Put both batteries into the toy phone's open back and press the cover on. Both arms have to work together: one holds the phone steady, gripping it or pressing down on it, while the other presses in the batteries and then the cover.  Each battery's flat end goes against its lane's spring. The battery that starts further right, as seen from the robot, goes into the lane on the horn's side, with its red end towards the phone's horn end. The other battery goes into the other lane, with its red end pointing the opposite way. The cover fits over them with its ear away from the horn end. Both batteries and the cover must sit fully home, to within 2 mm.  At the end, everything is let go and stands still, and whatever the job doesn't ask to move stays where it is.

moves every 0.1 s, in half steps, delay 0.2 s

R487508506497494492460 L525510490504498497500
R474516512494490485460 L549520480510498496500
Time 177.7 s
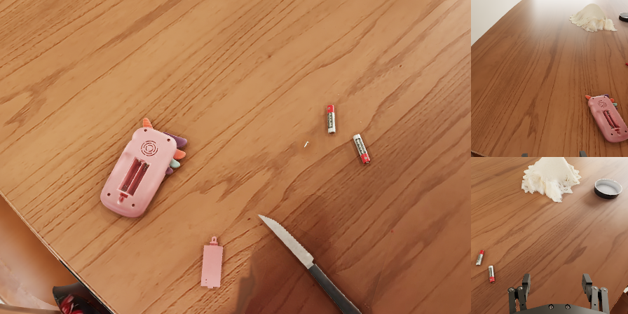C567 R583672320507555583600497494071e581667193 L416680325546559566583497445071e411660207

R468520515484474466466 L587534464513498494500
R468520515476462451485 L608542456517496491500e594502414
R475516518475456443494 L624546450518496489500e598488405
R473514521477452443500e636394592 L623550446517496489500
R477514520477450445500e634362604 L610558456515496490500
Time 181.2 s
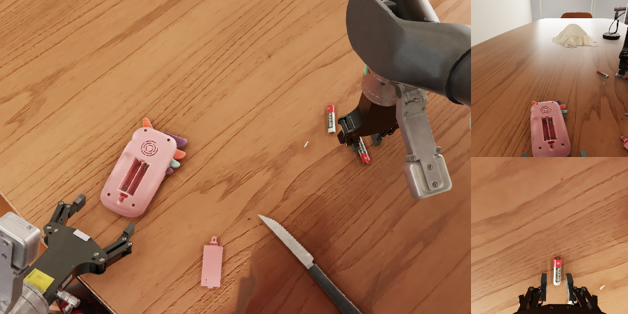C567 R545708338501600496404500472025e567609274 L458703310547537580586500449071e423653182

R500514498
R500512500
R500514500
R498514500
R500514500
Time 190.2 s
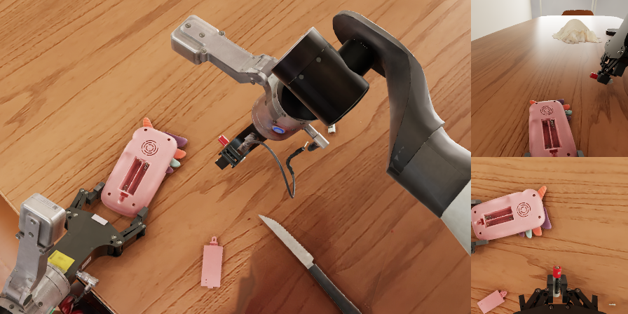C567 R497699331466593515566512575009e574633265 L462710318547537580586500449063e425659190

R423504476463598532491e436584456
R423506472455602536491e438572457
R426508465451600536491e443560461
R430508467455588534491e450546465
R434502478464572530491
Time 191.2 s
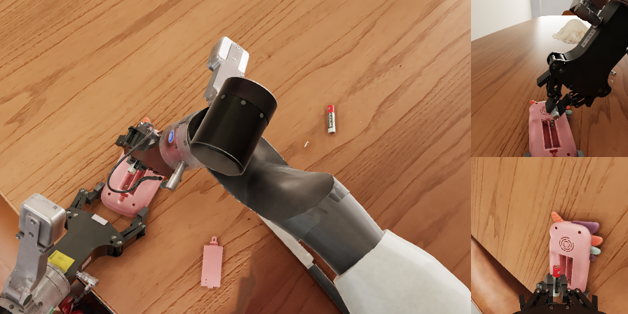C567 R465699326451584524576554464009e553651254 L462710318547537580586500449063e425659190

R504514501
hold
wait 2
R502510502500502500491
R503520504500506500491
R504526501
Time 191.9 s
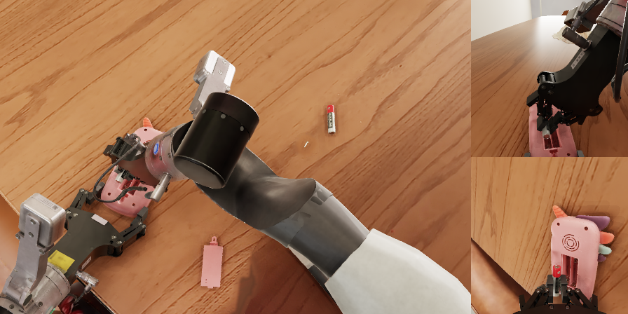C567 R462703326451584524575554463009e552650255 L462710318547537580586500449063e425659190

R502524498e508490511
R500514498e508488513
R509506505
R507500503500500498514
R504498501500500498510
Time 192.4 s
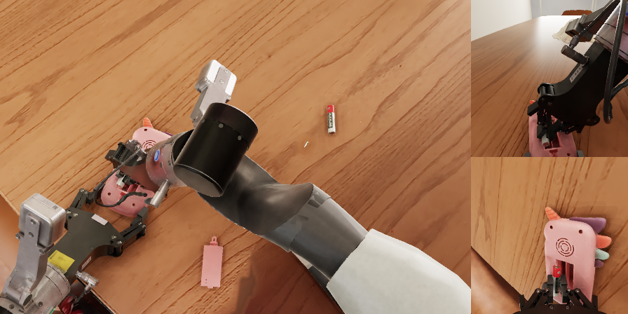C567 R462707326452584525574554461009e553649256 L462710318547537580586500449063e425659190

R502492502500500498508
R502486500
R495486495504498499481
R490490489508496497481e511492508
R494498491506496497490e509492509
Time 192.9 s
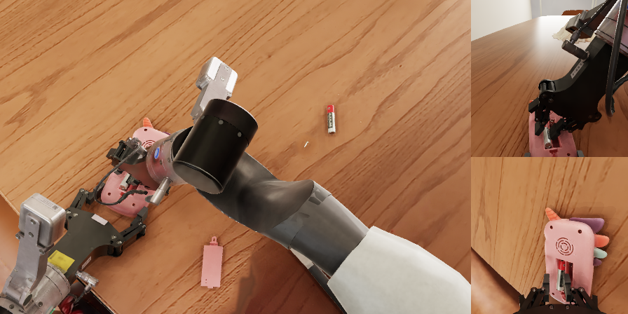C567 R463705326453584525575554462014e554648257 L462710318547537580586500449063e425659190

hold
R504500501
hold
hold
R500506500
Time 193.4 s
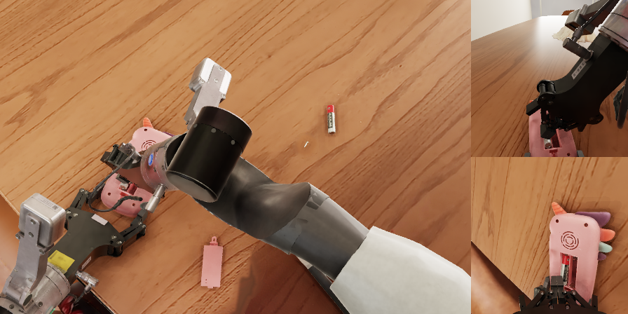C567 R462705324453584527576554465000e555648257 L462710318547537580586500449063e425659190

R500514500
R500512500
R500512498
R498512498
R497516496
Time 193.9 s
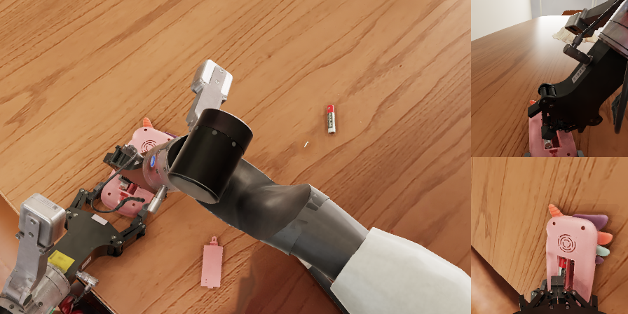C567 R462706325453584527577554465000e555648257 L462710318547537580586500449063e425659190

R497514496
R497512496
R499514496
R501514496
R501512494
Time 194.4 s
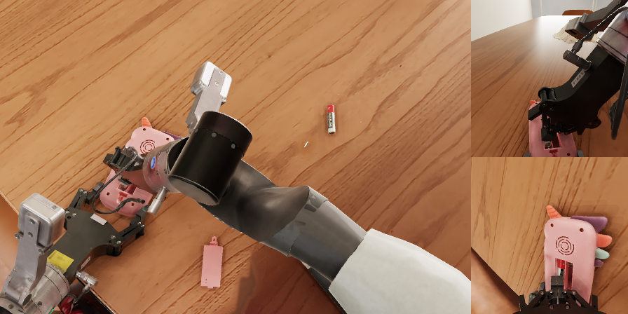C567 R462708325453584527576554465000e555648257 L461710318547538580586500450063e425659190

R499506496
R499506496e503494504
R499506496
R502506498
R502504498
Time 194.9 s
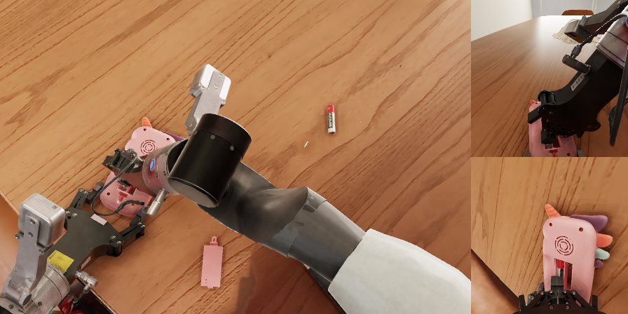C567 R461709325453584527576554465000e555648257 L461710318547538580586500450063e425659190

R502504498
R502504498
R502504498
R502484498
R502464498500498498500
R503442504514472488525
R506432509527448477525 L494500503
R529446518532438471520 L494500501
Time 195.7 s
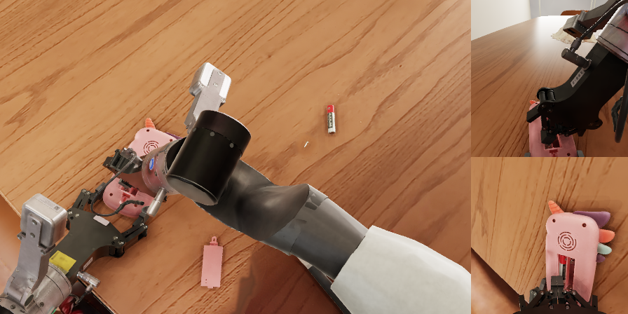C567 R462706324454585525579552468002e556646259 L462710318547537580586500449063e425659190

R549462525532434471500 L496500501
R563480528532434471500
R565488528530434471500
R567494524527432469500
R567494526526432470500
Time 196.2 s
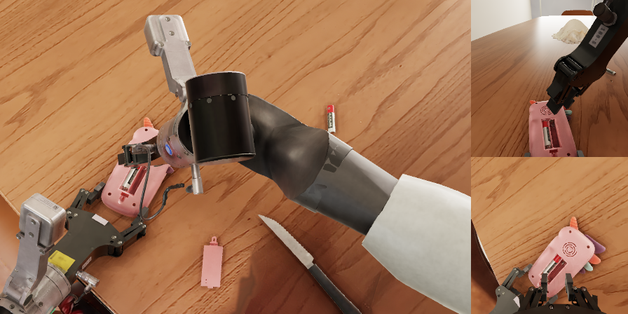C567 R471697327461589524590531530024e562633267 L462710318547537580586500449063e425659190

R569494527524432470500
R569494527522432470500
R571494527522432470500
R571494529522430470500
R573494529520428471500
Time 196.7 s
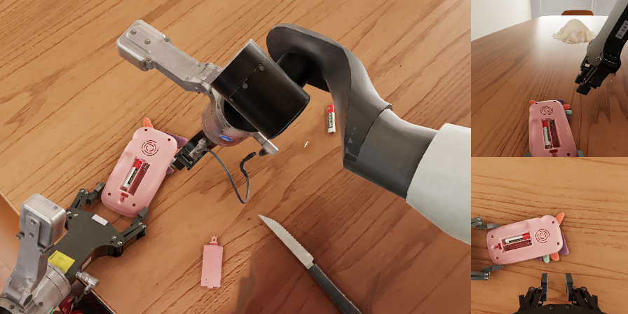C567 R487697332470593521557500582024e568616273 L462710318547537580586500449063e425659190

R571492529518428471500
R569492525516428471500
R567494526516428471500e500468500
R567496524514428471500e504484499
R562498520508430476500
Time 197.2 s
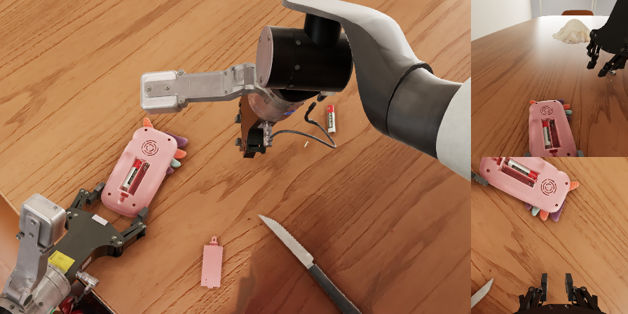C567 R504697338480596519492479597024e567598275 L462710318547537580586500449063e425659190

R566496522506428477500
R567496524508428474500
R564496522506428475500e506508499
R562496522504426475500e510520500
R558508519501428482500
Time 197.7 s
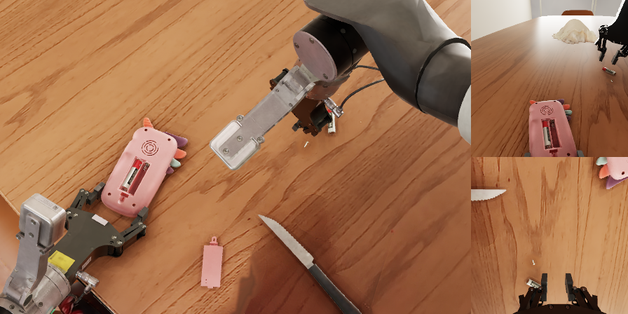C567 R520697343490598516429482568024e567595275 L462710318547537580586500449063e425659190

R553516518499428480500
R545534513499438480500
R528546510497446484500e480556501
R512554502497470492500e488564498
R493556497498494502500
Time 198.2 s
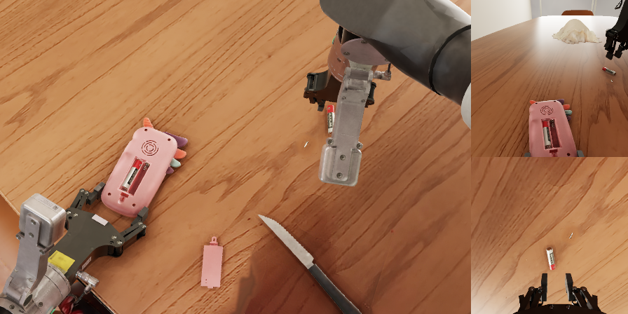C567 R535701348500599514401499511024e565600275 L462710318547537580586500449063e425659190

R489532496
R493510497
hold
hold
hold
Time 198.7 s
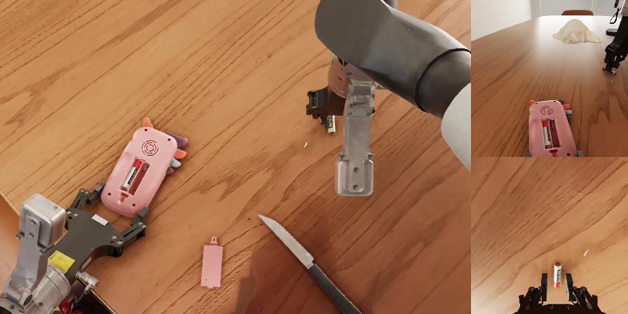C567 R535709348501599513400500503024e563609275 L462710318547537580586500449063e425659190

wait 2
R498504498
R498510498
R497514496
R500514498
R500514500
R500516500e497524496
R500516498e497524496
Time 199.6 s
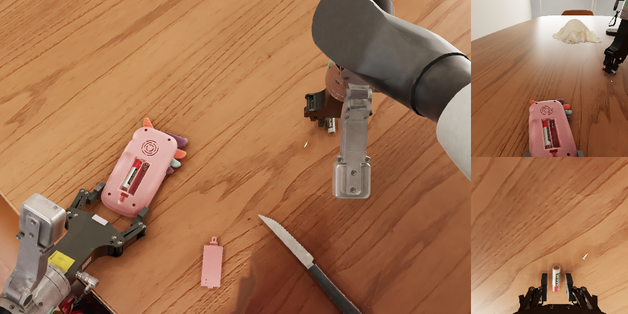C567 R535711348500599514400500503024e563610275 L462710318547537580586500449063e425659190

R497516494
R504510497
R502506498
R502504498
R500500500
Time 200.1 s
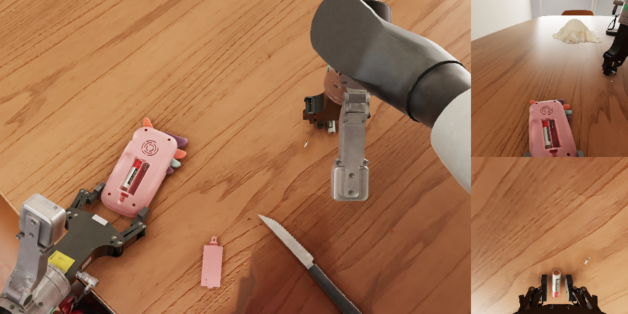C567 R535713348500599514400500503024e562613274 L462710318547537580586500449063e425659190

hold
hold
hold
hold
R500498500500500500476
